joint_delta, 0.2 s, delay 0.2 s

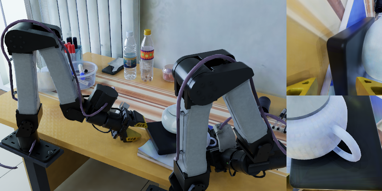R joints -46 87 26 -33 -55 -95, 213 -287 29, 57 60 -57, 73 -69 1, 92. L joints -57 96 18 49 -6 -91, 212 -37 35, 56 -67 -49, 28 -40 87, 40. Camera -480 -401 639, 76 39 -51, 46 -89 1

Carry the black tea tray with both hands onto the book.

R486516504463494470503 L483380460412468468501
